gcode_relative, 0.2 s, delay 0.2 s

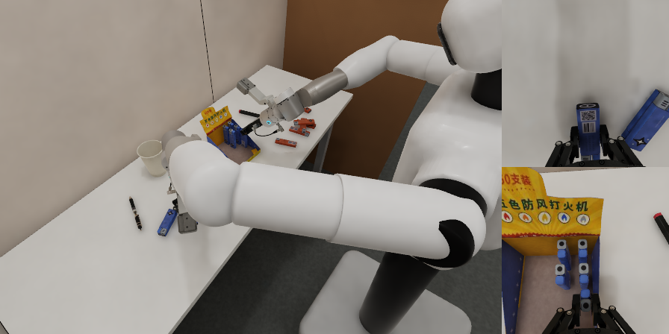R 589 -53 83, 68 0 -74, 0 -100 0, 13. L 502 294 35, 0 0 -100, 58 81 0, 25. Camera 64 535 750, 44 -51 -74, -77 -64 -1

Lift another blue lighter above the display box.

T1 G91 G1 X-0.7 Y-0.2 Z7.1 A0.1 B0.0 C0.0 S26.7
T2 G91 G1 X-2.3 Y-18.3 Z15.0 A-2.3 B-3.1 C0.7 S0.0
